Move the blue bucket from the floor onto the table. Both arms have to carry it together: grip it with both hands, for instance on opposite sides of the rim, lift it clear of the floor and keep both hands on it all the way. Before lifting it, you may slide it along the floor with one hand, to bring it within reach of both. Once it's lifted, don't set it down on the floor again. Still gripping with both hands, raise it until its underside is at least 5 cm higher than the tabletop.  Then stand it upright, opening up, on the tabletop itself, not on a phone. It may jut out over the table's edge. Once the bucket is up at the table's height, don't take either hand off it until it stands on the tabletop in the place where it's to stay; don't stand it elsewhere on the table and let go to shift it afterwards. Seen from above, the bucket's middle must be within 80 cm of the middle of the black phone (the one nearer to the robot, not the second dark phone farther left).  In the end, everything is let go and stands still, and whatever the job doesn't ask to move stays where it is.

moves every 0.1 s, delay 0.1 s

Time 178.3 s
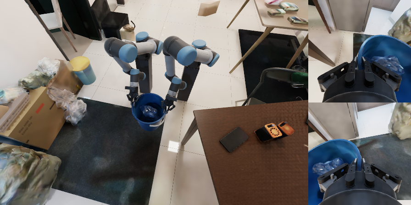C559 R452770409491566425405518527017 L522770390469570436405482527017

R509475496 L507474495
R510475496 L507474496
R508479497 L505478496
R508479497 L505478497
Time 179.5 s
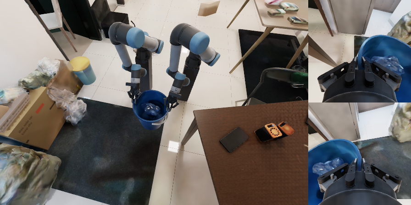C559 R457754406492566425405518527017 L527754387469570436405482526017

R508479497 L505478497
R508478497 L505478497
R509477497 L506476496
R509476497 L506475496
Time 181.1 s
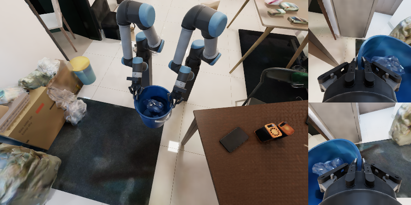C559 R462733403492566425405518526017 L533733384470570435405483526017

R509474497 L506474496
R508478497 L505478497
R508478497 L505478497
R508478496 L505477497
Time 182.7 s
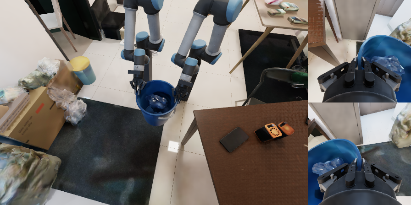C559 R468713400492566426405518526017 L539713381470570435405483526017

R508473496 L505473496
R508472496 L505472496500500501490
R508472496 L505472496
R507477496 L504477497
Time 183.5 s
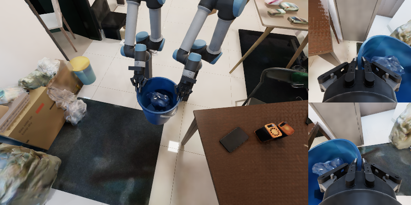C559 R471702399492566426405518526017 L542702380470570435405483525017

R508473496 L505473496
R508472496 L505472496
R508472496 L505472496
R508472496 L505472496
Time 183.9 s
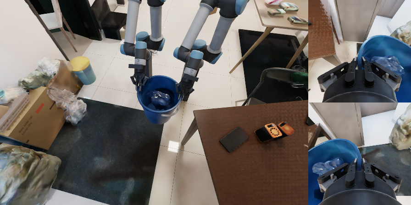C559 R472697398493566426405518526017 L543697379470570435405483525017

R507476497 L504476497
R507476497 L504476497
R508476497 L504476497
R508475496 L505475497
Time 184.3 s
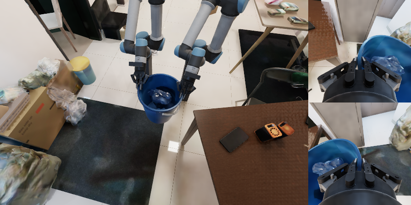C559 R474692397493566426405518526017 L545692378470570435405483525017

R508473496 L505473496
R509473496 L505473496
R509472496 L505472496
R509472496 L505472497
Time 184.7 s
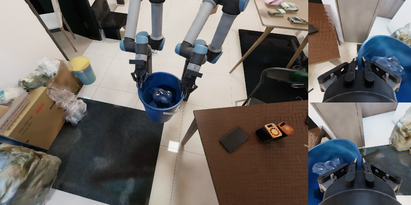C559 R475686396493566426405518526017 L546687377470570435405483525017

R509472496 L506472497
R507476497 L504476498
R507476497 L504476497
R507476497 L504476497
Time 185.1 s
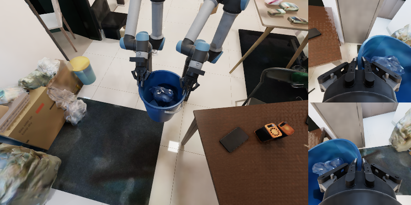C559 R476681395493566426405518526017 L547681377470570435405483525017

R508475497 L505475497500499501490
R508473497 L505474497
R509473496 L506473497
R509472496 L506472497
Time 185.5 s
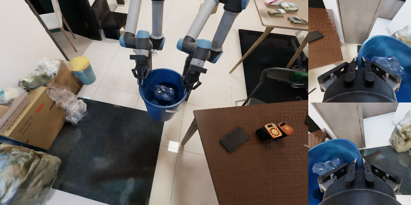C559 R478676395493566426405518526017 L549676376470570435405482525017

R509472496 L506472497
R509472496 L506472497
R508476497 L504476497
R508476497 L504476497
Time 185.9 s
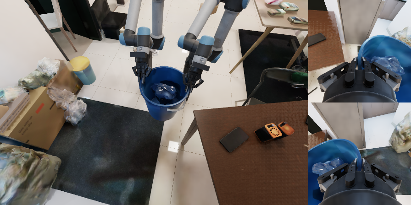C559 R479671394493566426405518526017 L550671375471570435405482524017

R508476497 L505476497
R509474497 L505475497
R509473497 L506474497
R510472497 L506473497
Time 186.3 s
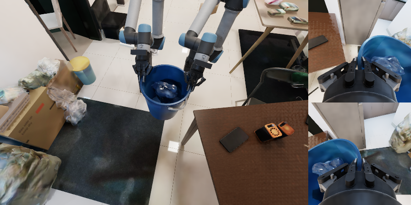C559 R480666393492566426405518526017 L551667374471570435405482524017

R510472497 L506472497
R510472496 L507472497
R510472496 L507472496
R509476497 L505476497
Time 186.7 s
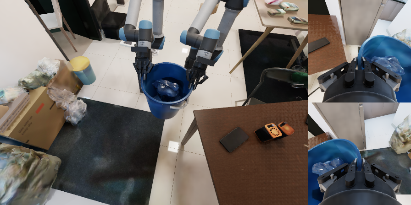C559 R482660392492566426405518526017 L553660373471570435405482524017

R509476497499499500490 L505476497
R509476497 L506476497
R510474497 L506475497
R510473497 L507474497
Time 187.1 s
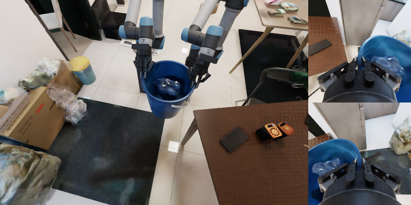C559 R484655391493566426405518526017 L555655372471570435405482524017

R511472496 L507473497
R511472496 L507473497
R511472496 L508473496
R511472496 L508473496
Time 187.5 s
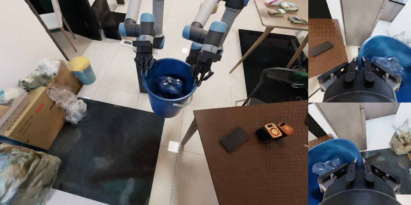C559 R485651390493567426405518525017 L556651372471570435405482524017

R510476497 L506477497
R510476497 L506477497
R511476497 L507477497
R512475496 L508476497
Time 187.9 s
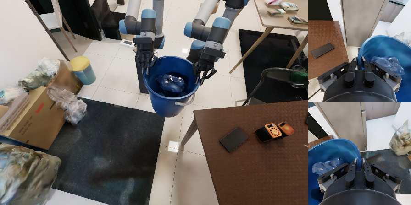C559 R487646389493566426405518525017 L558646370471570435405482524017

R512474496 L509475496
R513474495 L509474496
R513474495 L509474496
R513474495 L509474496
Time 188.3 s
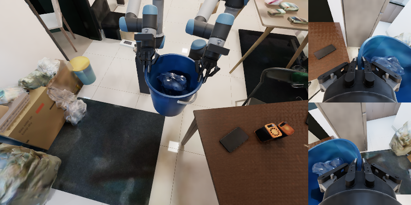C559 R489640388493566426405518525017 L560640369471570435405482524017

R513474495 L509475496
R511479496 L507479497
R512479496 L508480496
R513480495 L509480495
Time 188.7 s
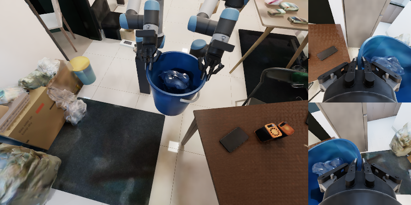C559 R491635387493566425405518525017 L563635368471570435405482524017

R514479494 L510480494
R515478494 L511479494
R515478493 L512479494
R516478493 L512478494
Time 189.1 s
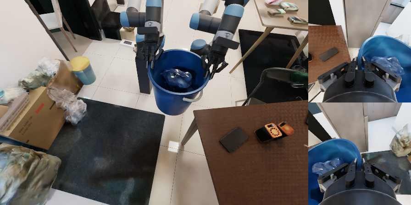C559 R494631385493566425405518525017 L565631367471570435405482524017

R516478493 L512478494
R516477493 L512478493
R513481495 L509482495
R514482494 L510483494
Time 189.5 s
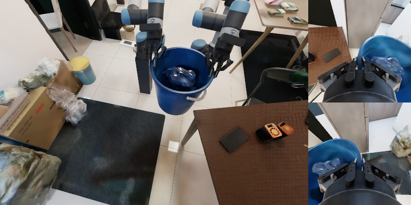C559 R497625384493566425405518525017 L568625365471570435405482524017

R516483493 L512484494
R518483492 L514484493
R519483492 L515484492
R520483491 L516484491
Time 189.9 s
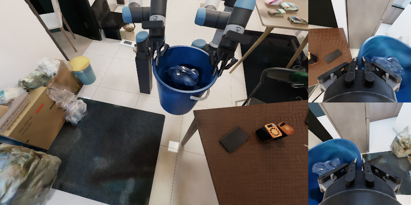C559 R500622382493566425405518525017 L571622364471570435405482524017

R520483491 L516484491
R517486493 L513487493
R517488493 L513489493
R516490493 L512491493
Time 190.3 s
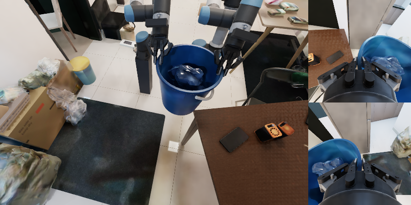C559 R504619380493566425405518525017 L575619361471570435405482524017

R516491493 L512492493
R516492493 L512493493
R516493494 L512494494
R515493494 L511494494
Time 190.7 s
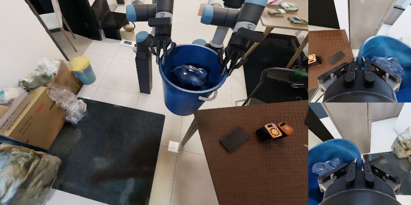C559 R507617378493566425405518525017 L578617360471570435405482524017

R514494495 L510495495
R513494495 L509495496
R512494496 L508495496
R511495496 L507496496
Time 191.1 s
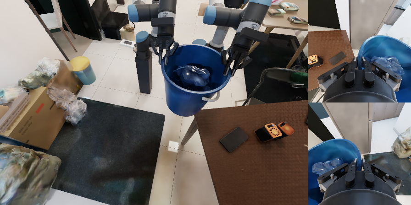C559 R510616377493566425405518525017 L581616358471570435405482524017

R510495497 L506496497
R510495497 L505496497
R509495498 L505496498
R508496498 L504497498
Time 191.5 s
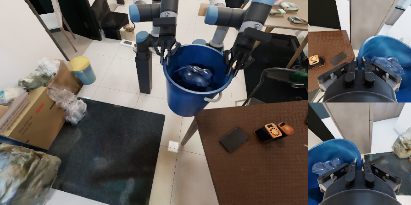C559 R511616376493566425405518525017 L583616357471570435405482524017

R508496498 L504497498
R508497498 L503497498
R507497498 L503498498
R507497498 L503498498
